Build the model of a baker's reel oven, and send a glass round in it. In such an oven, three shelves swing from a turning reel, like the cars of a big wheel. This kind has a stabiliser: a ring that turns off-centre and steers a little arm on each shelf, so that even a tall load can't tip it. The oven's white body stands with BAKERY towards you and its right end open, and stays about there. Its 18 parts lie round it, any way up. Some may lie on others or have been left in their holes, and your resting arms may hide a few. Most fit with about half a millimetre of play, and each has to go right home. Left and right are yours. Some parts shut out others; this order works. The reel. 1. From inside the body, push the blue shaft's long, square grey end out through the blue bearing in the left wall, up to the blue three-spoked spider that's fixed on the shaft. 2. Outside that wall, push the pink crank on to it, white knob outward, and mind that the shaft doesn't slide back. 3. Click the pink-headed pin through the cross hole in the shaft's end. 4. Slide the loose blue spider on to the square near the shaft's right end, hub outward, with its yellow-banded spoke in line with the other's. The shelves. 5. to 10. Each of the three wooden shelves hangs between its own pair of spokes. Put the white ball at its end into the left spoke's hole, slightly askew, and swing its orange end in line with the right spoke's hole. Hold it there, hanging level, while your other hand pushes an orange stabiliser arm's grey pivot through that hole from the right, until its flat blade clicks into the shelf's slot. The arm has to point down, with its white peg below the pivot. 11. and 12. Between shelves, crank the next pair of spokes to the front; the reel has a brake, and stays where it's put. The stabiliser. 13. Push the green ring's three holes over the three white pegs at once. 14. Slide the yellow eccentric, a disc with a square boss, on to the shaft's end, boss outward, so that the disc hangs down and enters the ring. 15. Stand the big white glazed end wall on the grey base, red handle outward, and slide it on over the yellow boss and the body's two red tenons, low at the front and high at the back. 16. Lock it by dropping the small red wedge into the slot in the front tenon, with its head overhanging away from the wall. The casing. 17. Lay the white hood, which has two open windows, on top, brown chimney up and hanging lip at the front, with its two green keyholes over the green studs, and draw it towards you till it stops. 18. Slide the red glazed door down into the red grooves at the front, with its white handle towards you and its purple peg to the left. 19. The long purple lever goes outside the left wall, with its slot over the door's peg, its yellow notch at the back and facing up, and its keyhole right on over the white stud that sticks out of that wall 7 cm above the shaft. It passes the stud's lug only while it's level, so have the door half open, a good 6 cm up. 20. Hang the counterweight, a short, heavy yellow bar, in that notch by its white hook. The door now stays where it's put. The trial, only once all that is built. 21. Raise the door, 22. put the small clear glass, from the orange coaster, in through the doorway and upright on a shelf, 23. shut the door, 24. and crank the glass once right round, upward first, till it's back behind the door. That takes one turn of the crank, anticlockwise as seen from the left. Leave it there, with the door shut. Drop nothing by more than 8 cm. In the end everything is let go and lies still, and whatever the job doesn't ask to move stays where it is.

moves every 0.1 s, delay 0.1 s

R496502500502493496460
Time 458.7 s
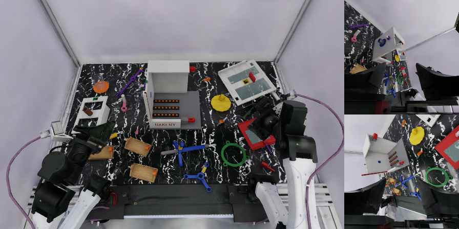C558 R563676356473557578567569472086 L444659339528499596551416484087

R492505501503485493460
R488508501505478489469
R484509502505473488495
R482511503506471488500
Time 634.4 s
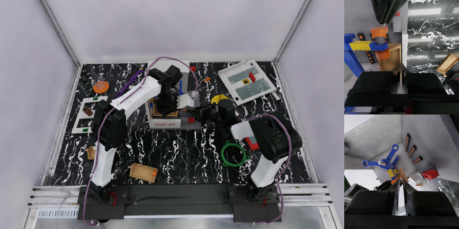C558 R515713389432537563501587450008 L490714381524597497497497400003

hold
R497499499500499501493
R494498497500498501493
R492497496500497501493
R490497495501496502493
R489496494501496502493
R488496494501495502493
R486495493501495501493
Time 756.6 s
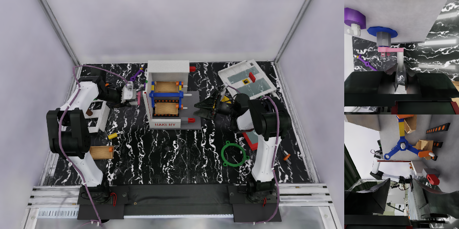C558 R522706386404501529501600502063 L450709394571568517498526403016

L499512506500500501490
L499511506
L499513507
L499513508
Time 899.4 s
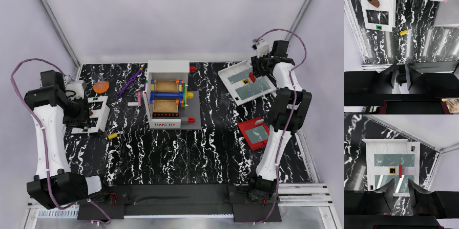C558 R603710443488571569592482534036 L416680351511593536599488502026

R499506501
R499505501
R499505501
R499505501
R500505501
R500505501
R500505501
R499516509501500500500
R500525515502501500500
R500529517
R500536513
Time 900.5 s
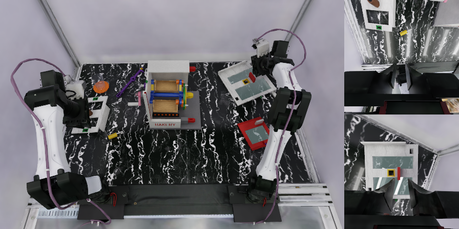C558 R604711446489569572592481533036 L416680351511593536599488502026

R498533509
R496527507
R495522506499500501500
R494522504
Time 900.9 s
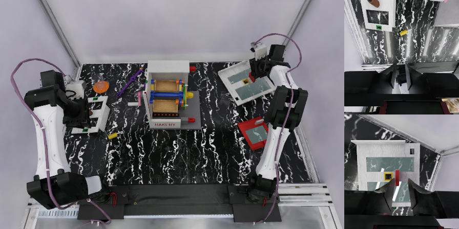C558 R605718449489569572592480533036 L416680351511593536599488502026

R493522502497500501500
R493522501496500502500
R493522501496500502500
R493524501496500502500
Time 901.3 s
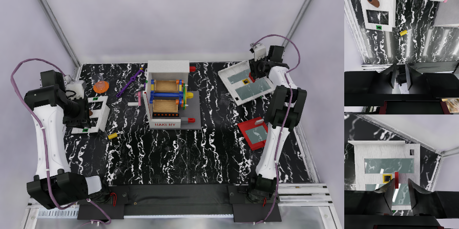C558 R605720450489568572592480533036 L416680351511593536599488502026

R493527501495500502500
R493527500495500502500
R493527499494500502500
R493527497494500501500
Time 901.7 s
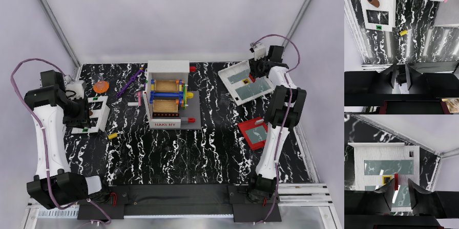C558 R605720451489567574592479532036 L416680351511593536599488502026

R493527496494500501500
R493527496493500502500
R493527496493500502500
R493527495493500502500
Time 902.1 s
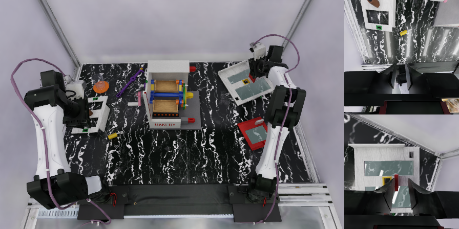C558 R604720452489566574592479532036 L416680351511593536599488502026

R494526493493500501500
R495526491492500501500
R496526490492500501500
R496526490492500501500
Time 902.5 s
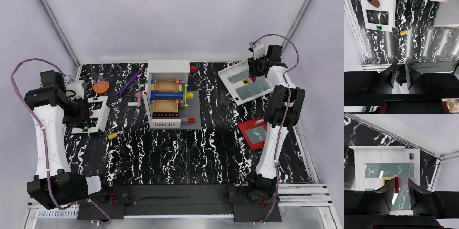C558 R604720453489566575592479532036 L416680351511593536599488502026

R496526490492500501500
R496526490492500501500
R500500500500500500500
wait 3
R499500497498500500520
R498498494496500501520
R497498493496500501515
R495490494497500501500
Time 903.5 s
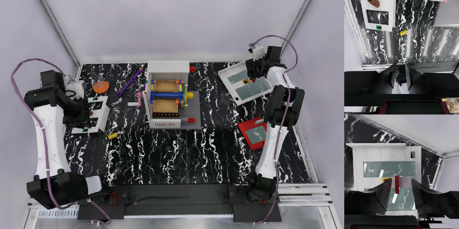C558 R604723452489569572592481533055 L416680351511593536599488502026

R494479499500500500500
R492475501501500500500
R492473502501500500500
R495473503
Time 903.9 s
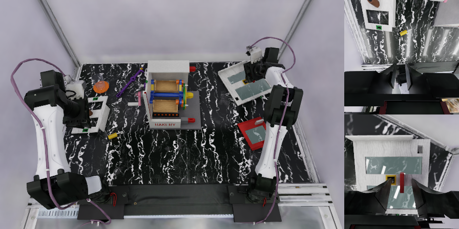C558 R601726449488573568592483534056 L416680351511593536599488502026

R498475503503500500500
R501477503504501500500
R502478504504501500500
R502478504504501500500
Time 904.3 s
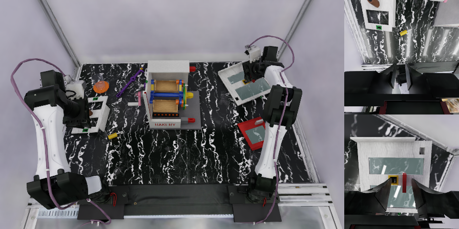C558 R600725449488573567592484535056 L416680351511593536599488502026

R502477504504500500500
R502478504504500500500
R502479504504500500500
R502483502503500500500
R501487501
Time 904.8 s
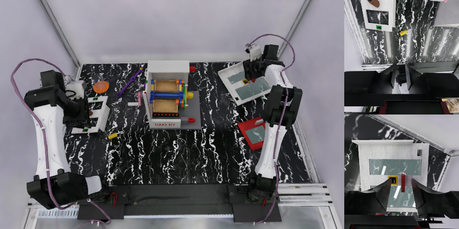C558 R600723450488573568592483534056 L416680351511593536599488502026

R501488500
R501488501
R501489501
R500489501
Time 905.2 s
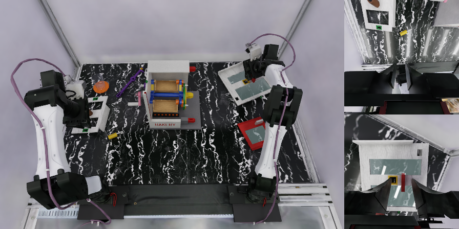C558 R600722450488573568592483534056 L416680351511593536599488502026

R500492501
R499496501
hold
R499504501
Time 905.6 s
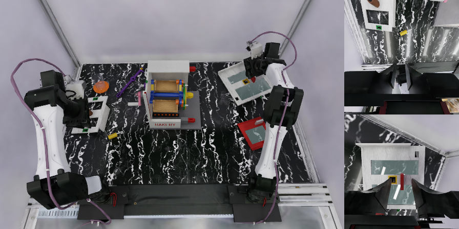C558 R600719450488571569592482534056 L416680351511593536599488502026

R500504500
R500504500
R500504500
R499504500
R499504500
R500504500
R500504500
R502510501501500500500
R504515502
R505518502
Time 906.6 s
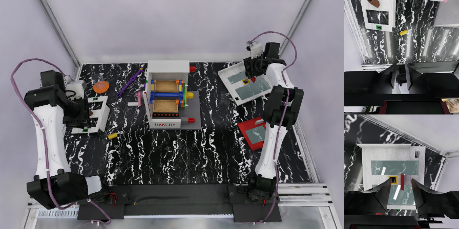C558 R600719451488571570592482534056 L416680351511593536599488502026

R505522500500500500500
R505525499
R506527497
R506528496
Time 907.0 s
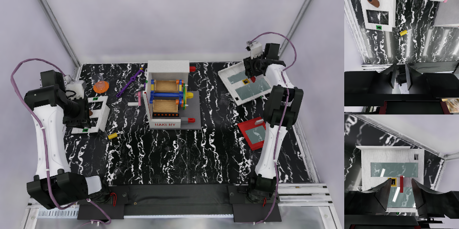C558 R600719452487569572592481534056 L416680351511593536599488502026

R506530494497501500500
R506532493496501500500
R505528494496501500500
R505524496497501500500
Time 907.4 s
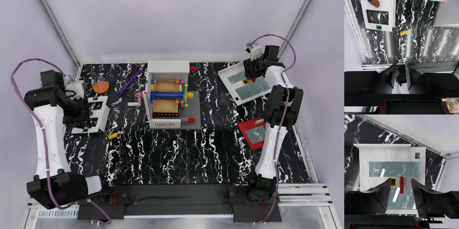C558 R600722452488569572592481534056 L416680351511593536599488502026

R505522496497501500500
R505523495496501500500
R505524495496501500500
R505524495496501500500
